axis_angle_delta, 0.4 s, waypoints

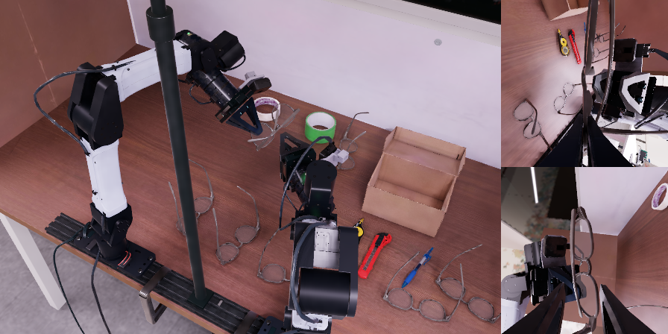R 301 -37 271, 64 76 9, 13 0 -99, 34. L 301 33 279, -4 -81 -58, -27 -55 79, 4. Camera -430 -374 1021, 60 35 -72, 50 -87 0

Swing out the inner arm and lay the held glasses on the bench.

right position: 0.8 0.3 0.8; rotation: 0.97 -0.18 -0.14 1.1; gripper: 3.4
left position: -0.2 0.0 0.2; rotation: -0.81 0.31 -0.50 1.1; gripper: 0.0
